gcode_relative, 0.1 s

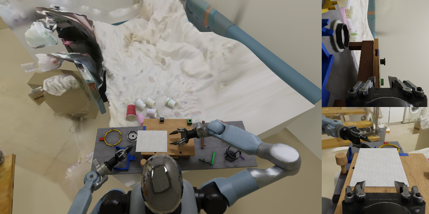R 374 -69 229, 6 86 -50, 100 -7 0, 64. L 354 183 196, 66 -75 0, 0 0 100, 30. Camera -92 0 1296, 56 -2 -83, -5 -100 -2

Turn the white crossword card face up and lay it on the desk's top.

T1 G91 G1 X0.0 Y0.0 Z0.0 A0.0 B0.0 C0.0 S64.0
T2 G91 G1 X8.9 Y-8.0 Z0.6 A-0.1 B-0.1 C0.1 S29.2
